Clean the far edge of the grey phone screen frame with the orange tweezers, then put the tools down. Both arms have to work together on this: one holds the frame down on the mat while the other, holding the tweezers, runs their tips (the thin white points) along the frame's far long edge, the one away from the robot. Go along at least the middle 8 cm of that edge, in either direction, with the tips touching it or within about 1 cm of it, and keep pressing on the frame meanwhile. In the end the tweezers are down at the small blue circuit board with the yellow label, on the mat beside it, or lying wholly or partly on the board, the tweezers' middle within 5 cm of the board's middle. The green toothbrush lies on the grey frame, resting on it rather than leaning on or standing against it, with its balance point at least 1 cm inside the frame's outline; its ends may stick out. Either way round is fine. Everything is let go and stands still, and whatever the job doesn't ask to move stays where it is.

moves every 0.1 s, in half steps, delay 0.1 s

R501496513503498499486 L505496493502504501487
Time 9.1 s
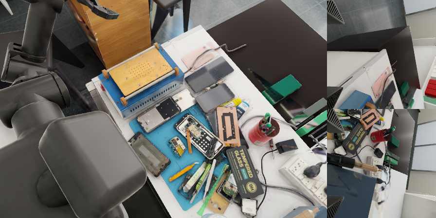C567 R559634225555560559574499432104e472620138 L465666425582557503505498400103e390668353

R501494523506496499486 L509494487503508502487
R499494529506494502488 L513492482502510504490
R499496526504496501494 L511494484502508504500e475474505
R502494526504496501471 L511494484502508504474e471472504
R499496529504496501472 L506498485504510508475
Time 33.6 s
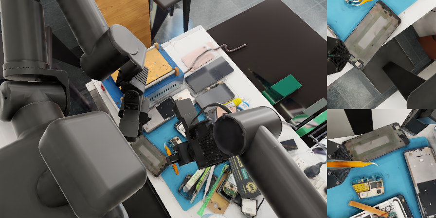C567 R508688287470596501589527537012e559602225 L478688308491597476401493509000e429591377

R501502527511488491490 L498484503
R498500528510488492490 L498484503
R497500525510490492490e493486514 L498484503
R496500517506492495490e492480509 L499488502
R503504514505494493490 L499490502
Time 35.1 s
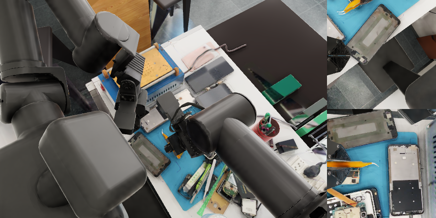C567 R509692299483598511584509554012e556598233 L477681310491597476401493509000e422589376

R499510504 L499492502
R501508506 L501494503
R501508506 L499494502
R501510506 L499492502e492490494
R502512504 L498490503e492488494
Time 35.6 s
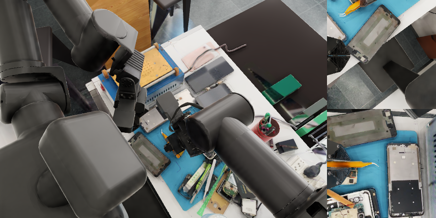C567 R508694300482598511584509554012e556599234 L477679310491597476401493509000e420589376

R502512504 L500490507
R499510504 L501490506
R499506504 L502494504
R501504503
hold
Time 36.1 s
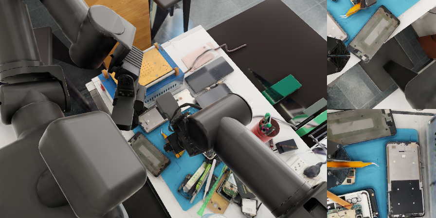C567 R508695301482598511584509554012e556600235 L476677311491597476401493509000e418588375

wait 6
R500500500500500500514
R500500500500500500507
R500500500500500500505
hold
hold
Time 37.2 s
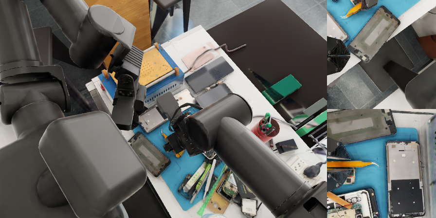C567 R508696301482598511584509554018e556601235 L476677311491597476401493509000e418588375

hold
R501488498 L499496502
R501476498 L498492503
R502466501 L499488504
R502466501 L501488506
R510474492498508499500 L501488506
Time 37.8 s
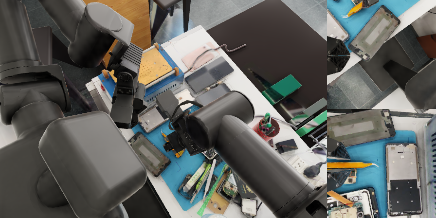C567 R508692300482598511584509554018e556598234 L476676312491597476401493509000e416589375

R517484483494516498500 L499488504
R525490478492518497500 L501488506
R522490479495516497500 L501490506
R523492477495518497500 L501490506
R522496476494518498500 L501490506e491494496
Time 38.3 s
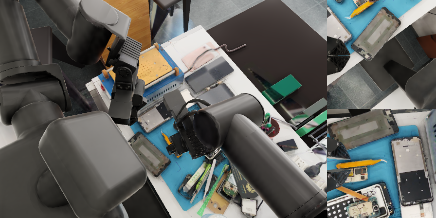C567 R512689296485598509590510542018e555594231 L476673313491597476401493509000e414589375

R523498477494518498500 L501488506e489492495
R522498479494518498500 L500488507
R523498477492520497500 L498488506
R523498477492520497500 L500490507
R525496478494520498500 L501490506
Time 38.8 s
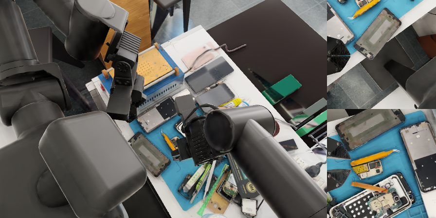C567 R516689290487599505596511526018e555590227 L475670315491597476401493509000e411589374

R523496477494518498500 L501488506
R523498477494518498500 L499488504
R520498478494518498500 L501488506
R522498476494520498500 L501488506
R520496478494518498500 L501490506
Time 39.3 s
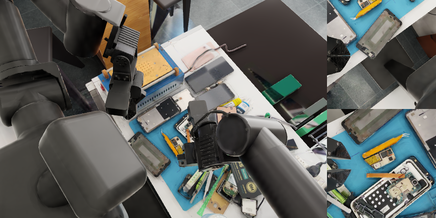C567 R521688284489599501599511509018e554587223 L475668316491597476401493509000e409591374

R522498476492518497500 L501490506
R522498476492518497500 L500488507
R523498477495520497500 L500488507
R522496479495520497500 L501490506
R518496474494518498500 L500490507
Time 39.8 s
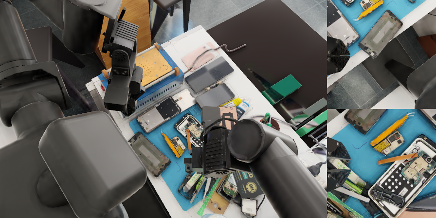C567 R526688279491600497599509492018e553584219 L475665318491597476401493509000e407592374

R520498475494518498500 L499490509
R520498475493518500500 L500492507
R519498477493518500500 L500492507e492498497
R520498478494520498500 L499492509
R520498478494520498500 L500490510
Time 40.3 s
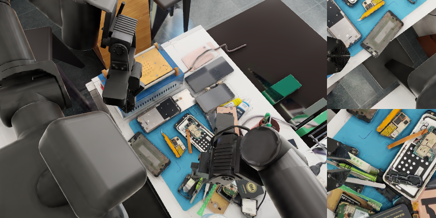C567 R530688273491599492597507475018e552581215 L474663320491597476401493509000e405593374

R520496475492518497500 L500492510
R520496478492518497500e485476494 L499492509
R514498487497510498500e484476499 L499496504
R512498489498510499500 L499496504
R511498484496512499500 L497496508
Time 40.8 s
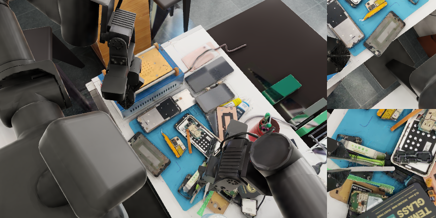C567 R535688268491599488593504462018e550578214 L474661322491597476401493509000e403595374

R513498482496514499500 L499494509
R515496486497512498500e484478501 L500496507
R512496486497512498500e482474505 L501496506
R508496491497508498500 L499498504
R504498491497506501500 L498496506
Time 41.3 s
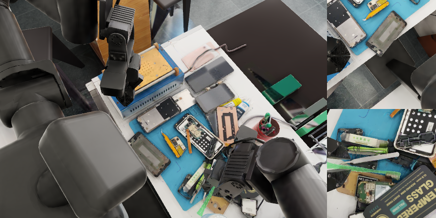C567 R538688264491598485588501453018e547574213 L474660324491597476401493509000e402597374

R506498492497506501500 L497496508
R507498490498508499500e485480507 L498496510
R506498492498506499500e480476511 L498496510
R505496493 L501498506
L501498506e495496497
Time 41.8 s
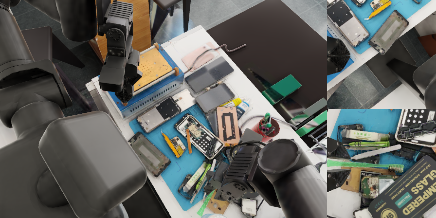C567 R539688262490598484586500448018e545571215 L473659326491597476401493509000e400600375

L498498506
Re486484513 L499494509
Re483482515 L499496509
R503498499 L499496509
L499498504
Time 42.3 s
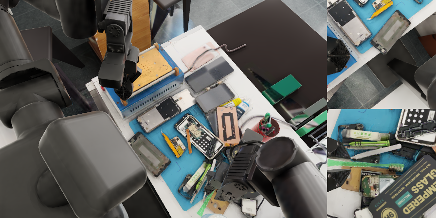C567 R539688262490598484586500448018e543569217 L473658328491597476401493509000e399601374

L499498504
Re486486513 L499498509
Re484484513 L499496509
R504498498 L500496507e494498498
L499498504e495494497
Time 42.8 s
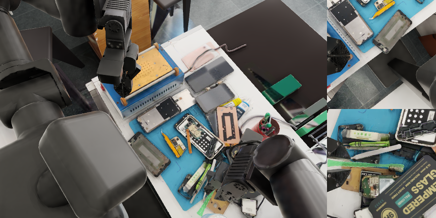C567 R539688262490598484586500448018e541567218 L472658330491597476401493509000e398603375

hold
hold
hold
hold
R499516502
R499532502
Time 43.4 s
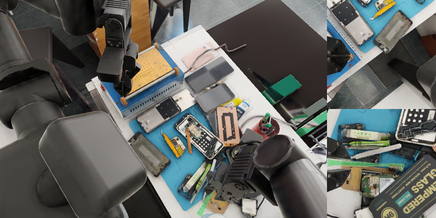C567 R539688262491598484586500448018e541567219 L472658331491597476401493509000e397602374

R494538498
R493534495
R495524497
R494518498
R496514499
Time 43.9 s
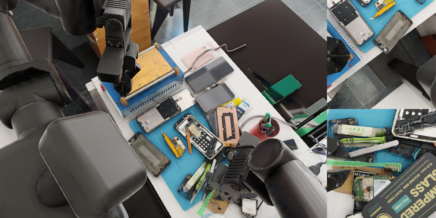C567 R540695262491598484585500448018e544570221 L472658331491597476401493509000e397602374

R497514498
R497508498499500502482
R496504499499500502482
R497502501500500500488
R498502499500500500490
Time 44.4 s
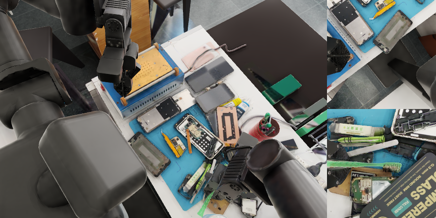C567 R539696262490598484586500448011e544571221 L472658331491597476401493509000e397602374

R498502499500500500490
R498502499500500500490
R492494497
R489488495
R489476495
R489470495
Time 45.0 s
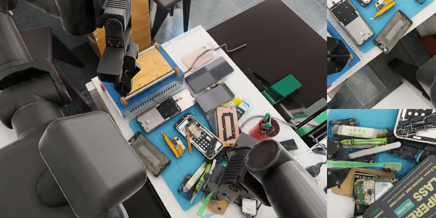C567 R538695262490598484586500448011e543570221 L472658331491597476401493509000e397602374

R490464500
R491460503
R495474504
R499492504
hold
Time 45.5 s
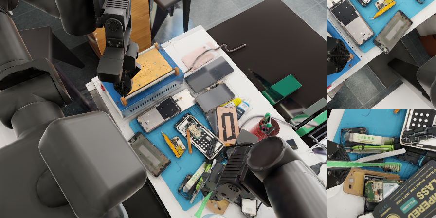C567 R536688261490598484585500448011e540566219 L472658331491597476401493509000e397602374

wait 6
R482498512500492500490
R466496525500484500490
R449494535502476501490
R443494541502472501490
R450496533502476501490
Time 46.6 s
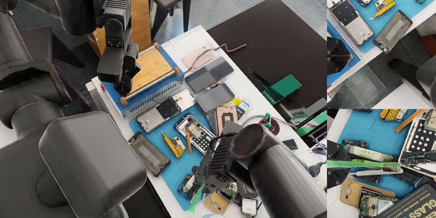C567 R529687267493598483591500459011e538565224 L472658331491597476401493509000e397602374

R453498529502470501490
R449500531502464501490
R448502530500460500490e507522539
R453502526500460500490e515528535
R454504524502460504490
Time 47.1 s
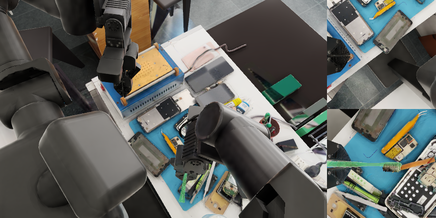C567 R517687275498598482599499488011e536567234 L472658331491597476401493509000e397602374

R456504525503460502490
R456502525502462501490
R456502525502460501490
R456502525502460501490e510538541
R455504522501462503490e515546542
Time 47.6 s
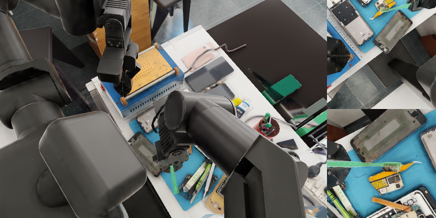C567 R507687281505599484597499523011e536572243 L472658331491597476401493509000e397602374

R451506525501462503490
R455504522501464503490
R471500514501476503490e503530527
R480508511502484501490e512536521
R482518509502486501490
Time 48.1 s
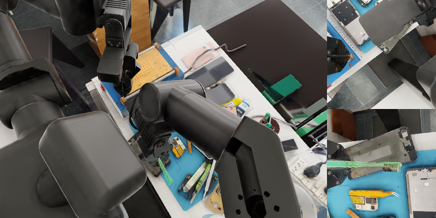C567 R498688286508599487587500550011e537580252 L472658331491597476401493509000e397602374

R483518507499488502490
R491510503499492502490
R492512502
R499512502
R501512498
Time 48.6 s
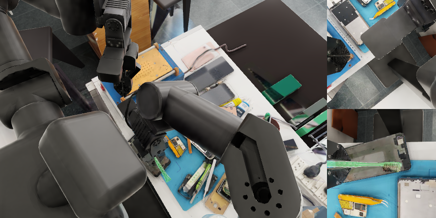C567 R496692287508599488583500556011e540589256 L472658331491597476401493509000e397602374

R501514498
R503514499
R503514499
R503510499
R503504499
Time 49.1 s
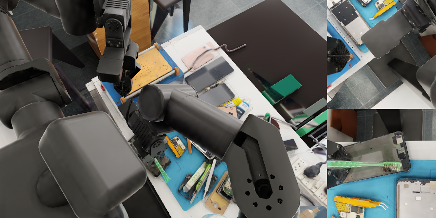C567 R495694287508599488583500556011e541592257 L472658331491597476401493509000e397602374

hold
hold
hold
R503500499498502499516
R501500498500502500516
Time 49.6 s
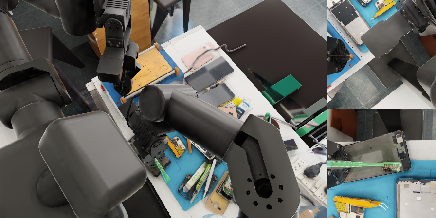C567 R496695287508599488583500556012e541592257 L472658331491597476401493509000e397602374

R497502501500500500513
R500500500500500500505e496492499
Re496488499
hold
hold
